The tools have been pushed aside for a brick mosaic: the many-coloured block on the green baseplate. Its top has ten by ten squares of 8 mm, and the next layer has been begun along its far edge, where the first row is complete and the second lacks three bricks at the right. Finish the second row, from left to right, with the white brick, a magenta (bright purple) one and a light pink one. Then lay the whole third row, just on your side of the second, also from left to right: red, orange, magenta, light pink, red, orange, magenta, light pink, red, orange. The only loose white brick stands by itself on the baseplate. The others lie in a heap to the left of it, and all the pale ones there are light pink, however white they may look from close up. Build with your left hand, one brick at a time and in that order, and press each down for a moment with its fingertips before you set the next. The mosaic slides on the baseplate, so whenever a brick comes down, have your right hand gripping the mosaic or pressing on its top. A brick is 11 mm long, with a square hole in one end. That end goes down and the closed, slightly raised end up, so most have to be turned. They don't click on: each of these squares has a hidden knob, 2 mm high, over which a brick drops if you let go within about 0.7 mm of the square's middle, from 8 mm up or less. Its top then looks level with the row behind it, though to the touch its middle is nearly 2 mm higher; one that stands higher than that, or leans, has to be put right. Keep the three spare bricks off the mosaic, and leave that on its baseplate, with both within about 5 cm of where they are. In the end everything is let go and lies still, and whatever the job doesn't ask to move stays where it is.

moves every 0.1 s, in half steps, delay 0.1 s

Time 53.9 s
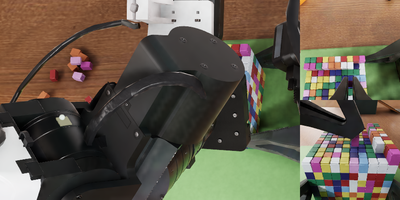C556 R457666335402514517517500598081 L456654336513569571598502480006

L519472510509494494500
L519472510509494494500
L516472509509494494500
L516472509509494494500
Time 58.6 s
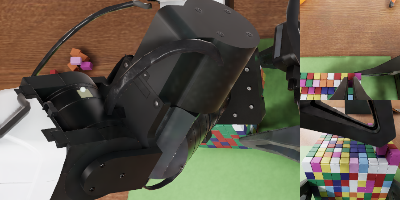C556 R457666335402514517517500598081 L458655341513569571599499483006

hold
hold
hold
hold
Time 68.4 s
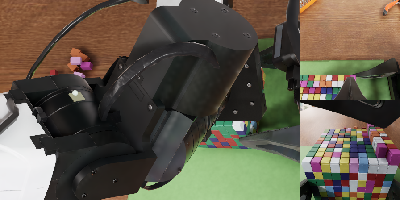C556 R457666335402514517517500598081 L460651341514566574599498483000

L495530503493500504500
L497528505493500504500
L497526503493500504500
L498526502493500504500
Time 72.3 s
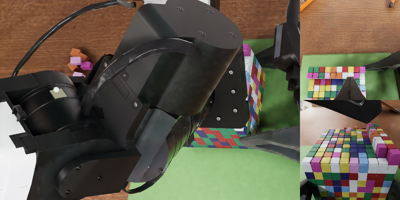C556 R457666335402514517517500598081 L455651338511571570598502482000

L459440526487490489500
L455442528485490487500
L461444527487492487500
L461448527487494487500
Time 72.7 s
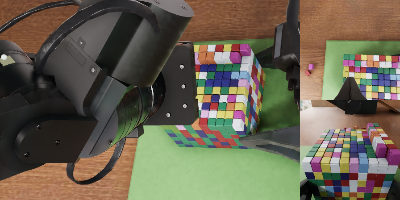C556 R457666335402514517517500598081 L441652338501583556599506489000

L459452528485496487500
L459452528485496487500
L460452532487496487500
L458454532487496487500
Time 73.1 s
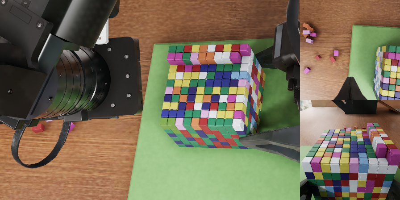C556 R457666335402514517517500598081 L429654338497591541600507494000

L454456535489496486500
L454468535487498487500
L453480537485498489500
L457490536486498491500
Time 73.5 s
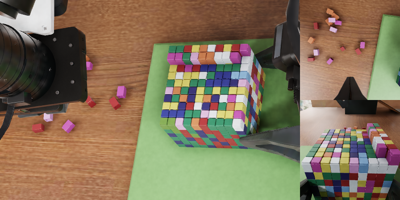C556 R457666335402514517517500598081 L415654338496597523600504500000

L459508536484498491500
L465514536486500491500
L469514538488500492500
L480504537494502493500
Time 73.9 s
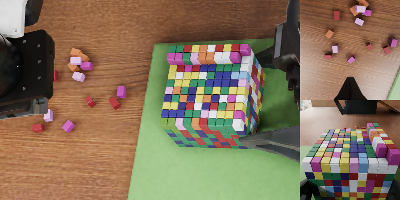C556 R457666335402514517517500598081 L405661338496600505600503504000

L487498542501502494500
L491496543505500495500
L493496541505500497500
L495494540506500499500
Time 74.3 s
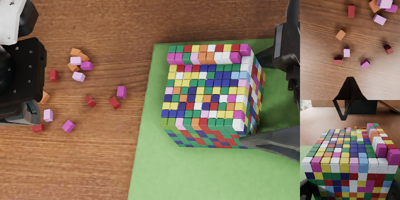C556 R457666335402514517517500598081 L401666338498600497600502504000

L495490544508500498500
L497486544510500498500
L499488543512500497500
L503490542514500497500
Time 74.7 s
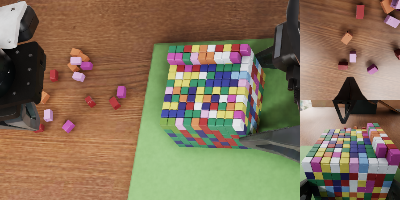C556 R457666335402514517517500598081 L400668338498600495600502505000

L503492540514500499500
L505490540514500499500
L504488536512500499500
L504488534510500500500
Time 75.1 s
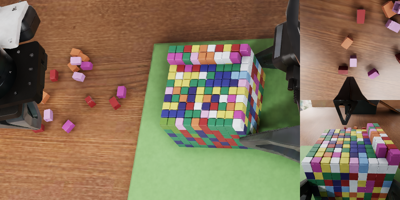C556 R457666335402514517517500598081 L400669339499600495600502504000

L504486534512500499500
L504484536512500499500
L504482536514500499500
L503482532512500499500
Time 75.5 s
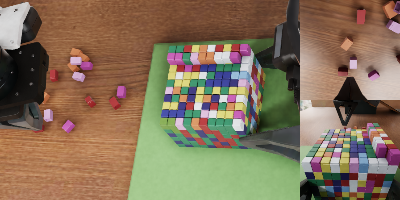C556 R457666335402514517517500598081 L400669339499600495600502504000

L502484526510500500500
L502488516506500501500
L500492510
L501496504
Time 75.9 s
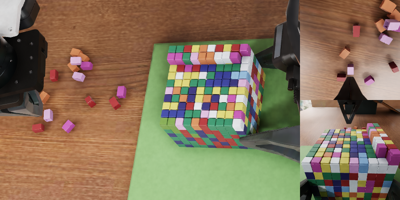C556 R457666335402514517517500598081 L401668342499600499600501504000

L500496502
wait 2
L500504502502500500514
L498508502502500500513
L498514500500502500509
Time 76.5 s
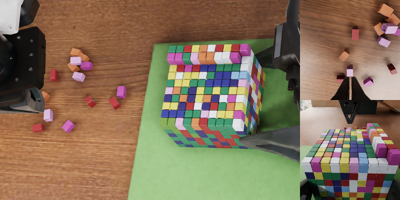C556 R457666335402514517517500598081 L401668344500600501600500504013

L499518494
L498520490
L497522486494500501500
L497522484492500502500
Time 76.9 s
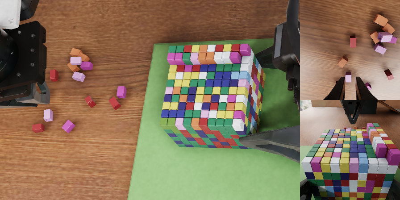C556 R457666335402514517517500598081 L401668346500600504600500504013

L496522480490500502500
L496522480490500502500
L496522480490500502500
L496522480490500502500
L496518482492500502500
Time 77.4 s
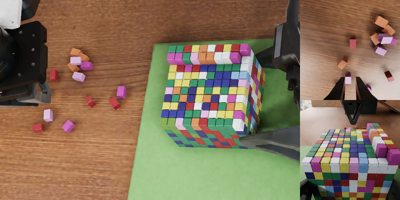C556 R457666335402514517517500598081 L401669345500600503600500504013

L497514484
L497508486
L498506492
L497502497
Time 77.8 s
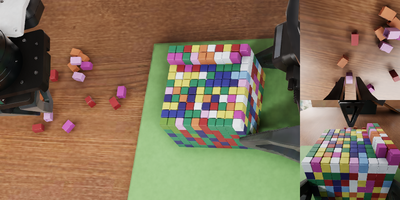C556 R457666335402514517517500598081 L401670344500600501600500504013

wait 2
L498502498
L498504500
L498506500
L498508502
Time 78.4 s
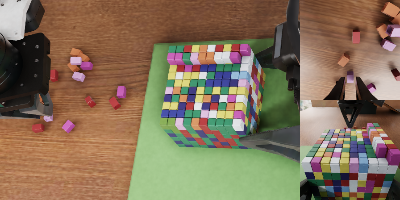C556 R457666335402514517517500598081 L401671343499600500600501504013

L498508502
L500508502
L500506502
L500504502
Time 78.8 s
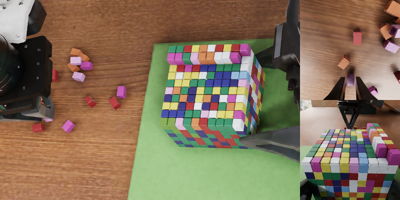C556 R457666335402514517517500598081 L401672343499600500600501504013

L501504504
L501502504
L501502504
hold
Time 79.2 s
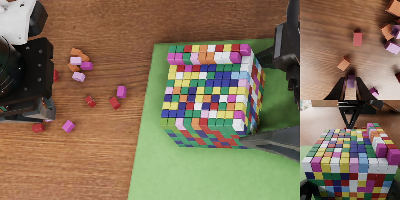C556 R457666335402514517517500598081 L401673343499600499600501504013

hold
hold
hold
hold
L500500500500500500493
